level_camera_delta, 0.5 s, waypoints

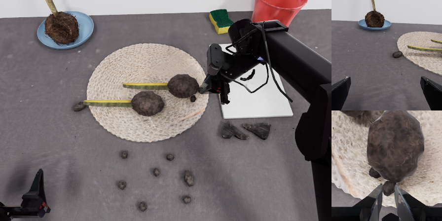R 111 566 431, -56 83 4, 5 -1 100, 15. L -303 489 152, 2 24 97, 100 -6 -1, 92. Camera 602, 0 84 54, 100 0 0

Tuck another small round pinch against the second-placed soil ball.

R494513498497500501485 L500500500
